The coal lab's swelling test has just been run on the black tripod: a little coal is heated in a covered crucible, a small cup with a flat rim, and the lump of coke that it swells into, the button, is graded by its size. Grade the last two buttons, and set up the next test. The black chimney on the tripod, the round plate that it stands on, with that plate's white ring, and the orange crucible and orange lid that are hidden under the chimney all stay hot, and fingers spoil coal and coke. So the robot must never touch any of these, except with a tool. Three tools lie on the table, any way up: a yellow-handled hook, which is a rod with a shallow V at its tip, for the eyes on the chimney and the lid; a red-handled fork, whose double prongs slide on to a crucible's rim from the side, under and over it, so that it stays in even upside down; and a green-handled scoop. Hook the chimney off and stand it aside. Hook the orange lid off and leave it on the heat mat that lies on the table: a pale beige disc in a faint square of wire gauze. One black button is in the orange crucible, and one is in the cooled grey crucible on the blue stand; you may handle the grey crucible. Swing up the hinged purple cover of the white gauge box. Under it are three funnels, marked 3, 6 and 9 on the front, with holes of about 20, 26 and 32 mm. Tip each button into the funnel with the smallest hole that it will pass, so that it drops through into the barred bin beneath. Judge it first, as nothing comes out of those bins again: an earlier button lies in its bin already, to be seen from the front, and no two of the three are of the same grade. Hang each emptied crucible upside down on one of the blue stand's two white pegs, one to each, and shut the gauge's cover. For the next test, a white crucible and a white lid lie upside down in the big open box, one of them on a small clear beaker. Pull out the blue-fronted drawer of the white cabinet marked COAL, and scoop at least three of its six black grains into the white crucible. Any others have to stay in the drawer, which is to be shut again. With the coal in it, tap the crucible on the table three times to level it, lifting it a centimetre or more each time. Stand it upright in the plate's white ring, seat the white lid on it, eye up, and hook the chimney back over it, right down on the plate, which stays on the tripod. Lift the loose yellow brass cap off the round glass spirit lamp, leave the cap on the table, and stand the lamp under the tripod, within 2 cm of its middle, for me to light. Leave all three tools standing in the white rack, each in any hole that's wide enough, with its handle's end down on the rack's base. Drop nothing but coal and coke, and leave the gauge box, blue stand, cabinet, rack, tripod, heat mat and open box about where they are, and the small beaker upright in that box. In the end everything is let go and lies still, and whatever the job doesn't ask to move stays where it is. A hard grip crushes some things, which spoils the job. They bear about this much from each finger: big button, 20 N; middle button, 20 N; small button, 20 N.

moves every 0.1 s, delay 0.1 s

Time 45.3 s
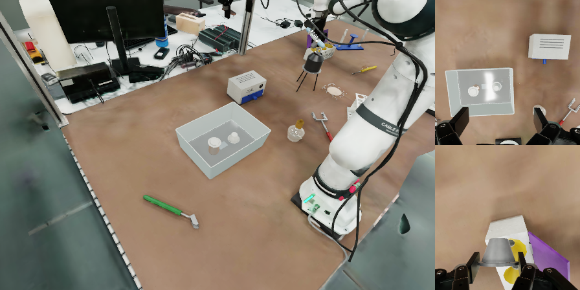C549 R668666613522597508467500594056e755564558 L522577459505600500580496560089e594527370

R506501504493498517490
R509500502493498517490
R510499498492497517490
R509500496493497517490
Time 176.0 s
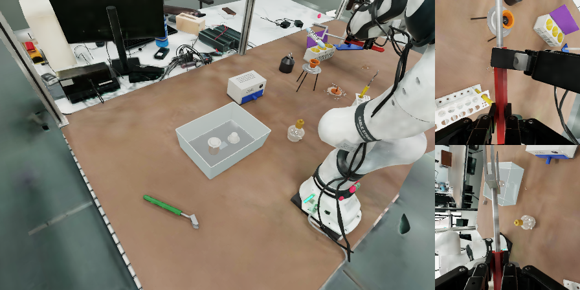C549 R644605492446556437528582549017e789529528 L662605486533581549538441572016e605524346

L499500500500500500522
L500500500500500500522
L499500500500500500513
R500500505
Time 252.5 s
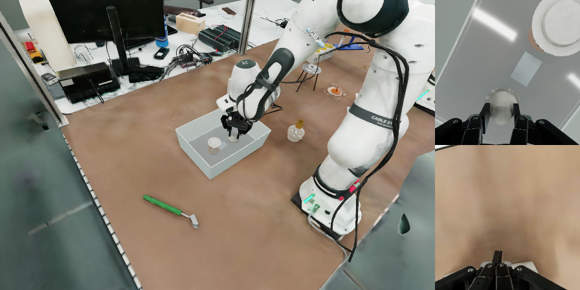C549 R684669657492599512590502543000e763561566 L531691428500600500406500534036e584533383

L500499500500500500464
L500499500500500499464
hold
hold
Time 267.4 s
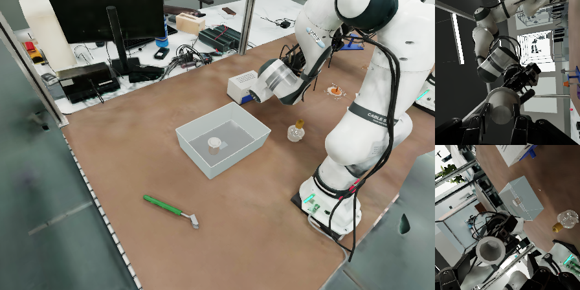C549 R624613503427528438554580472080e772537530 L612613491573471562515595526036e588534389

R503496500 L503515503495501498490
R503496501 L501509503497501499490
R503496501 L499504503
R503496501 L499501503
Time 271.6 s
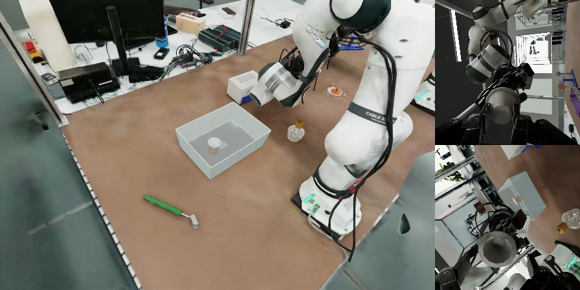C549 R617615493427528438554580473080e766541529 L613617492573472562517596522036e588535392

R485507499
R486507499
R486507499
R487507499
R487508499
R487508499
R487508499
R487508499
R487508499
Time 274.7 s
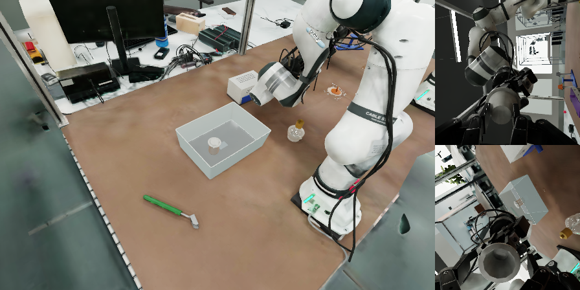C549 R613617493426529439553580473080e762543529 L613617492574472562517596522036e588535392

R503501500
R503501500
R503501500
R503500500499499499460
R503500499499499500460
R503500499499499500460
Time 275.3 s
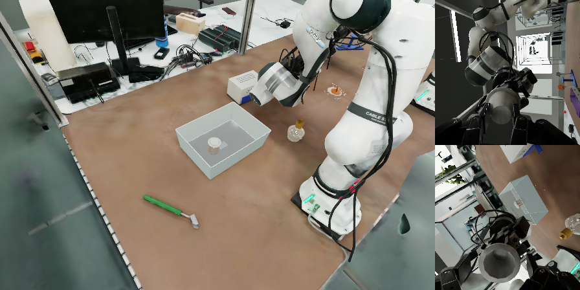C549 R613617493426529440553580473070e762543529 L613617492574472562517596522036e588535392

R503500499499499500460
R502499499500500500460
R502499499500500500460
R502499499500500500460
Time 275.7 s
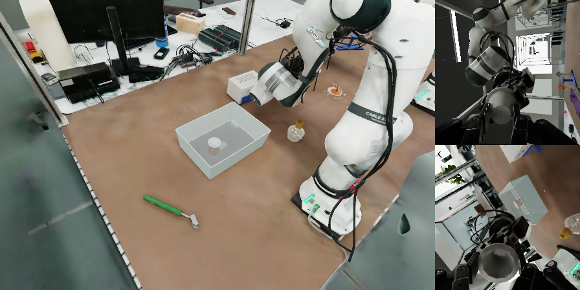C549 R613617493426529439553580473056e762543529 L613617492574472562517596522035e588535391

R502500499
R502500499
R502500499
R502500499
R502500499
R502500499
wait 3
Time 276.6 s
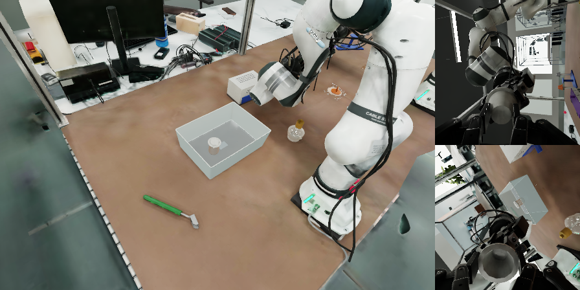C549 R613617493426529440553580473056e763543529 L613617492574472562517596522035e588535391

hold
L499500500500499500522
L498500500500499500522
L498500500500499500522
L499500500500499500515
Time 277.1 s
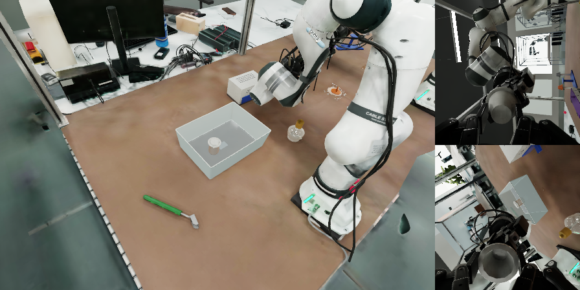C549 R614617493426529440553580473056e763543529 L613617492574472562517596522048e588535391

hold
R498499502
R498500502
R498500502
R498500502
R498500502
R498500502
R498500502
R498500502
R498500502
R498500502 L489504492
R498500501 L479508484
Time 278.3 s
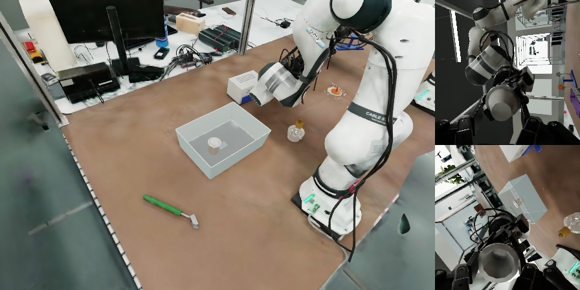C549 R614617493426529440553580473056e763543529 L612617492574473562517596522057e587535391

R498500501 L471511475
R498500500 L468513468
R503513495505499494490 L477509474
R509527491511498488490 L488506483502503500500
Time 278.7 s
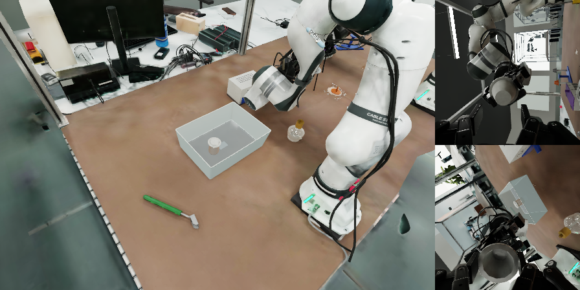C549 R614617493426529440553580473056e763543529 L604619487572474564516596521057e585535390

R513539486516497483490 L499505491502503500500
R516544481518497480490 L505504495502504500500
R517546480518498479490 L505504496502504500500
R517548483519498479490 L505504496502504500500
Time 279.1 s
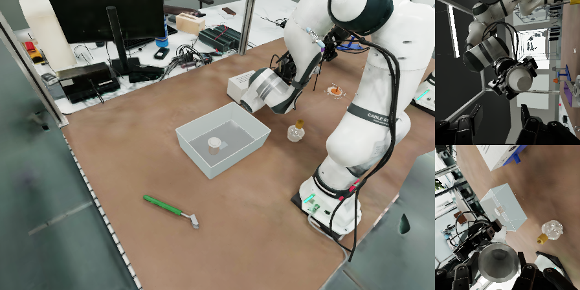C549 R618626490434548443565575487056e763543526 L601620485571474565516597521057e584535389

R517549486519499479490 L505504496502504500500
R517549488519499479490 L505504496502504500500
R516549488520500480490 L505504496502504500500
R516549488520500480490 L504504497502503499500
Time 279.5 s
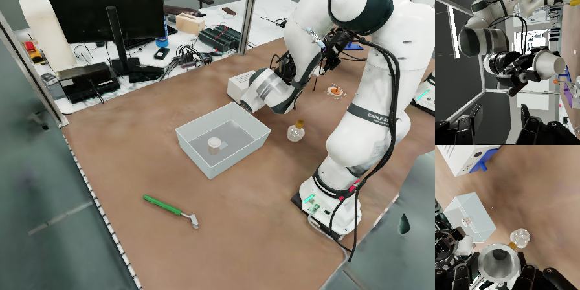C549 R623639485448571452580560503056e761544520 L602620484572474564516596521057e584535389

R515548487520499481490 L502504499
R515548487520499480490 L500504501
R512546488520499481490 L499504501
R510546488520499481490 L498503502
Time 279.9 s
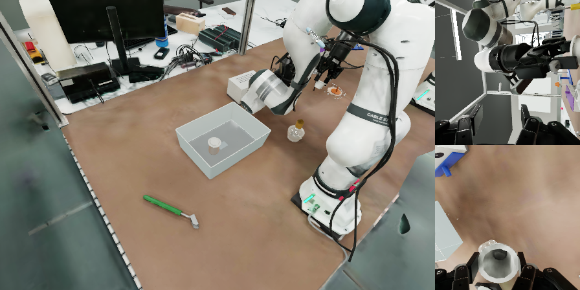C549 R630653481466588467590541516056e759546512 L603620483573473563517596522057e584536390

R508546488520499481490 L498502502
R507546488521499481490 L498502502
R505548489521499482490 L498502502
R504549490521499483490 L498502502
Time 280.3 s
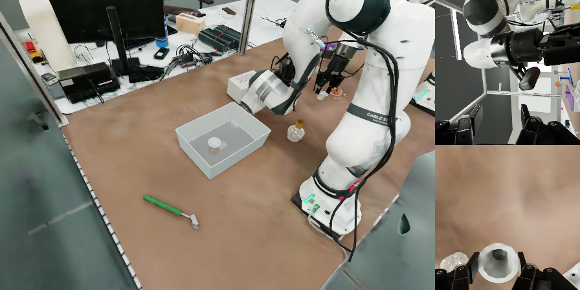C549 R637665477486597482595518524056e754553504 L603620483573473563517596522057e583536390

R499539494517500489490 L498502502
R495538497513500493490 L498502502
R493534500510501496490 L499502502
R494528503508501497490 L500502502
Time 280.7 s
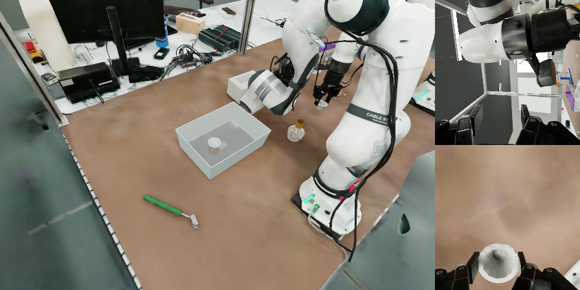C549 R639677474499600494596503528056e748563498 L602620483573473563517596522057e583536390

R494525504507501499490
R494522503507501500490
R494520503506502500490
R494517502505502501490
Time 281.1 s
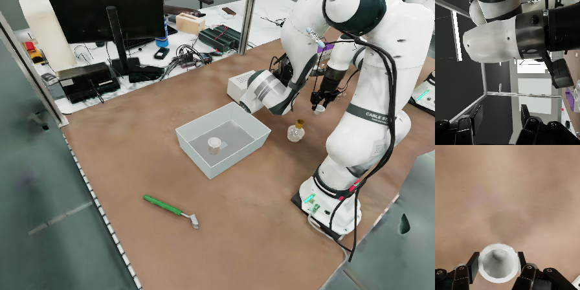C549 R639684474501600496596500528056e746568497 L602621484573472562517596522057e583537391

R493513502505502501490
R493511502505502502490
R493511501505502502490
R493511501505501502490
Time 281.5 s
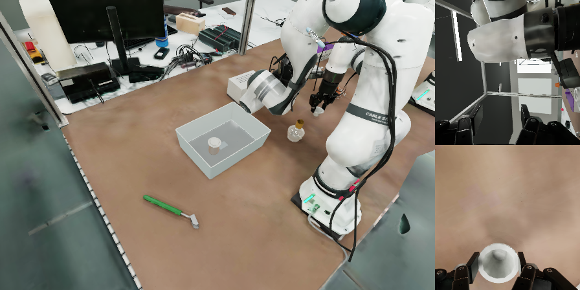C549 R639687474502600497596499528056e745570497 L602621484573472562517596522057e583537392

R493512501505501502490
R493513501504501502490
R493512501504501502490
R494510500504501502490
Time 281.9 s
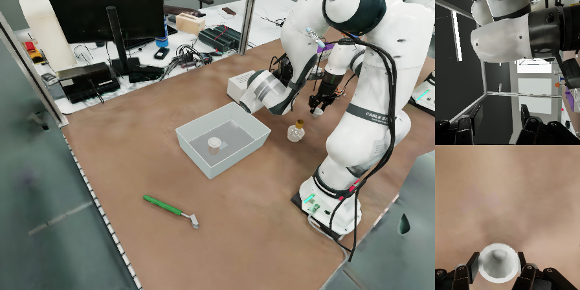C549 R639690475502600497596499528056e744571496 L602621484573472562517596522057e583537392

R494507500504501501490
R494505500504501501490
R494504500504501501490
R494504500504501501490
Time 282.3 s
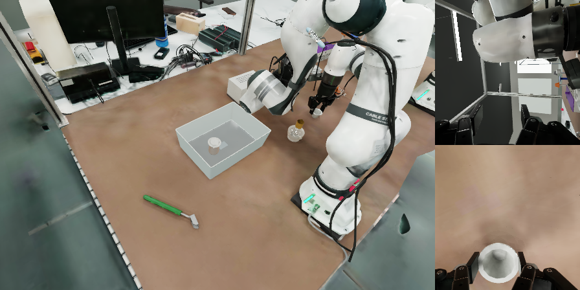C549 R639690475502600497596499528056e744571496 L602621484573472562517596522057e583537392

R495504500504501501490
R496504500504501501490
R497504500503501501490
R497503500503501501490
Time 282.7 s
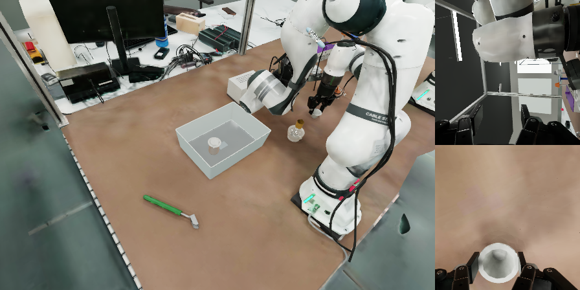C549 R638691475501600498596499528056e744572496 L602621484573472562517596522057e583537392

R497503501503501501490
R497503501503501501490
R497503501503501501490
R497503501503501501490
R497503500503501501490
R498502500
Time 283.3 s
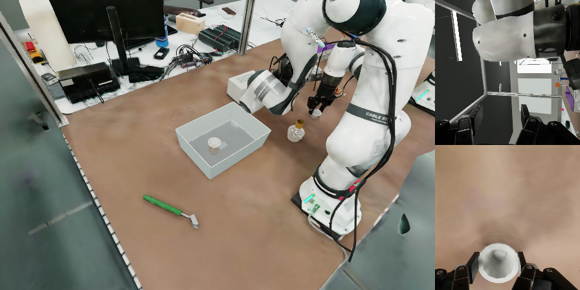C549 R638691475501600499596499527056e744572496 L602621484573472562517596522057e583537391

R498501500
hold
R499500501
R499500502
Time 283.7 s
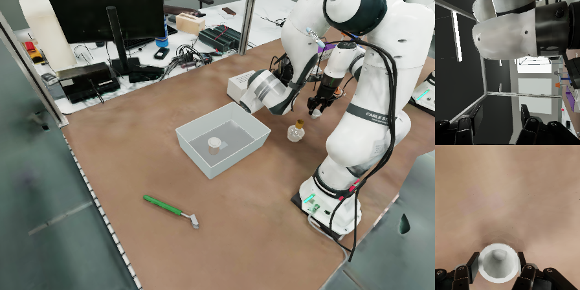C549 R638691474501600500596499527056e744573495 L603620484573472562517596522057e583537391

R499500502
hold
hold
hold
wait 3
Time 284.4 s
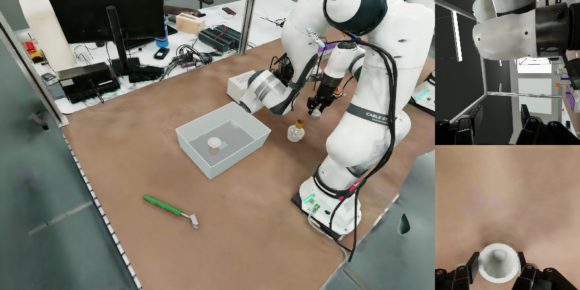C549 R638691475500600501596499527056e744573495 L603621484573472562517596522057e583537391

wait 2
R500500500500500500522 L498513499501503508487
R500500500500500500522 L497526498502505516487
R500500500500500500522 L496538497503508523488
R500500500500500500515 L494544500503509526500
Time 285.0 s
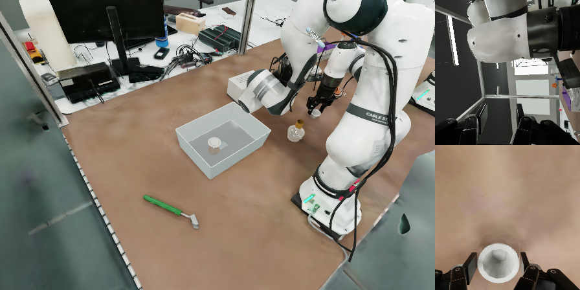C549 R637691475500600501596499527068e744573495 L602624482576478561510597523044e583537391

R500485500 L494547502504511527500
R500470500 L494550503504511527500
R501471499 L496540504503509519500
R505461499 L496541504503509518500
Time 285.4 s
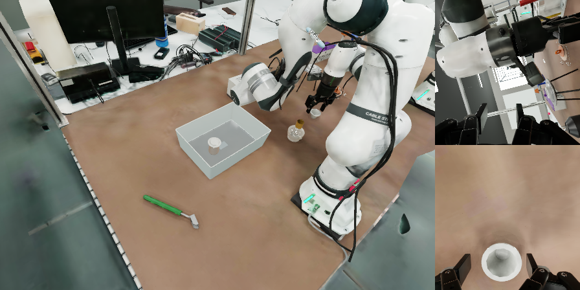C549 R636689475499600501596501527078e744572495 L601634481584497554487596526044e583537391

R508455500 L496544502503511520500
R509463501 L496537502503509516500
R509474501 L494537503503510517500
R510486501 L493540502504511519500
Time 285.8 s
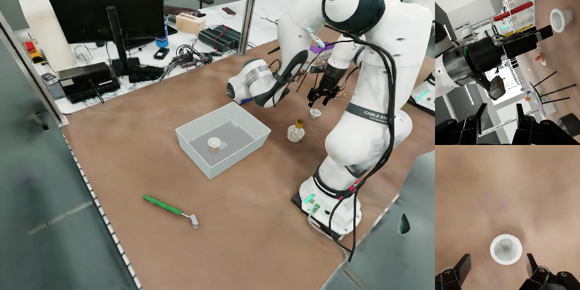C549 R635679474498600501596501527078e746568496 L600642480587510548472591531044e583538393

R510495501 L492544501505513522500
R510498501 L491545501506515524500
R510498501 L490543501506516524500
R510498501 L489542501507517523500
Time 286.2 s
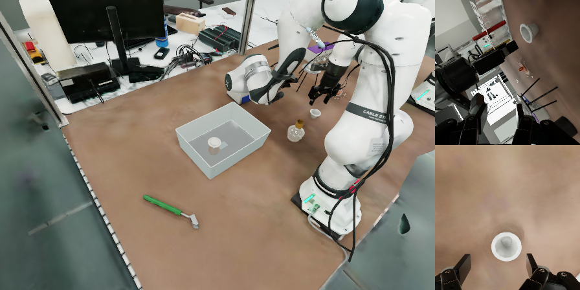C549 R635677474498600501596501527078e746567496 L597652479587529539455580541044e584538395

R510498501 L488540501507517523500
R509498501 L488539501507518522500
R507497501 L487538501507518522500
R505496501 L487537501508518522500
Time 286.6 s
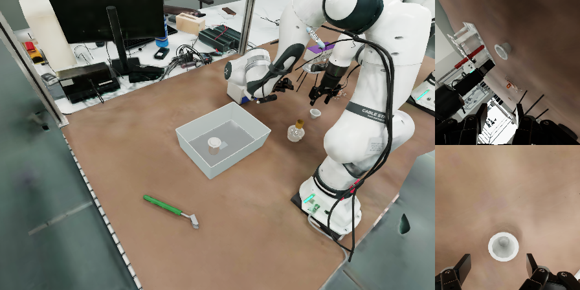C549 R637677475500600501596500527078e747567496 L594659478584544530447566552044e585539396

R503496500 L486536501508519521500
R502497500 L486534501508520521500
L486532502507520520500
L485531503507520520500
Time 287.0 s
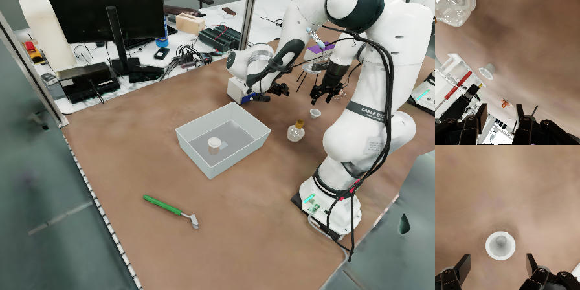C549 R638676475500600501596499526078e747565496 L591666477577560521444549567044e587539397

L485529503508521519500
R499501499 L484528503508521519500
R498501499 L484527504508522519500
R498501499 L484525504507522519500
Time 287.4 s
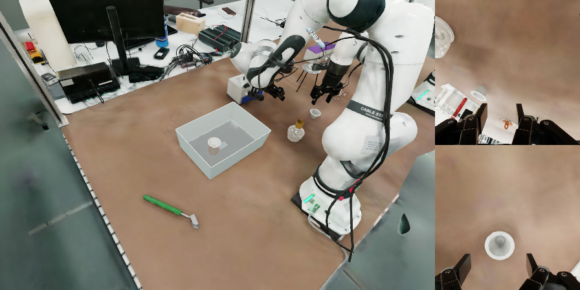C549 R638676475501600501596499526078e747565496 L586673477566574513451530582044e590539398

R498501499 L484523505507522518500
R498501499 L484521505507522518500
R498501499 L484520506507522518500
R498501499 L484518506507523518500
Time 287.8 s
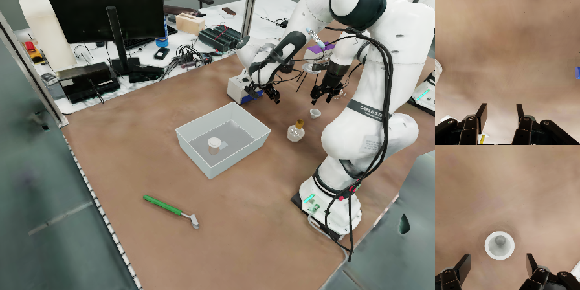C549 R638676475501600501596499526078e747565496 L581677478553584508464514592044e592539399

R498501499 L485516506507523517500
R498501499 L486515505507523517500
R498501499 L487513505507524516500
R498501499 L487512504507524516500
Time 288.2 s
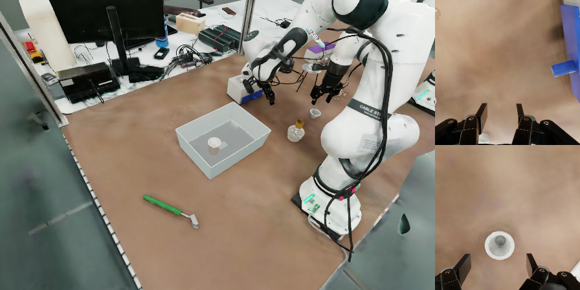C549 R638676475501600501596499526078e747565496 L577680480539592505483501599044e594539400

R498501499 L488511503507524516500
R498501499 L488509503506524516500
R498501499 L490507503506524516500
R498501500 L491504503506524516500
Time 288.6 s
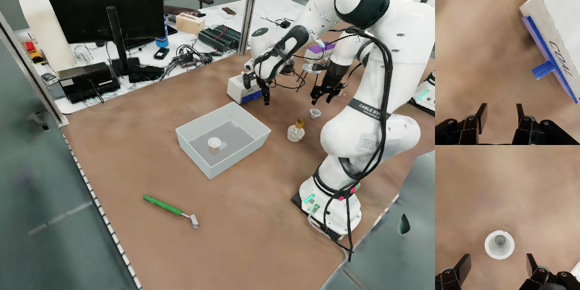C549 R638676475501600501596499526078e747565496 L573681482527596505503494600044e596538400

R498501500 L491501503506524516500
R498501500 L492500503506525516500
R498501500 L493498504505525515500
R498501500 L493497504505525515500
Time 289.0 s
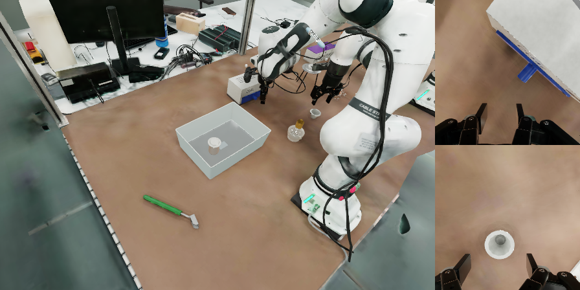C549 R638676475501600501596499526078e747565496 L569681485512599508527489596044e598538399

R498501500 L494495505505525515500
R498501500 L494494505505525516500
R498501500 L495492506505525516500
R498501500 L497491506505525515500
